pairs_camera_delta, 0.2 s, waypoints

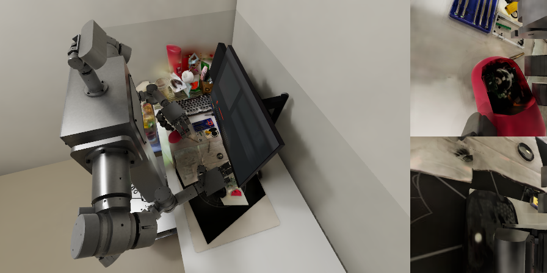R 41 177 1012, -11 -3 99, -99 -9 -12, 84, tips -60 -45 148, -85 -142 146, -58 -158 143, -6 -90 64. L -150 -27 1116, -5 63 78, 90 37 -24, 48, tips -57 82 129, -68 144 127, -40 155 127, -11 105 32. Camera 973, 0 -57 -82

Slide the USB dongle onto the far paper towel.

R: position x=+10 y=-6 z=-8 rotation rx=-0.4 ry=+0.7 rz=+0.4 grip=+3 thumb thumb_x=+0 thumb_y=-1 thumb_z=+0 index index_x=+1 index_y=+1 index_z=+0 middle middle_x=+0 middle_y=-1 middle_z=+0 ring ring_x=+0 ring_y=+0 ring_z=+0 | L: position x=+0 y=+0 z=+0 rotation rx=+0.2 ry=-0.3 rz=+0.1 grip=-1 thumb thumb_x=+0 thumb_y=+0 thumb_z=+0 middle middle_x=+0 middle_y=+0 middle_z=+0
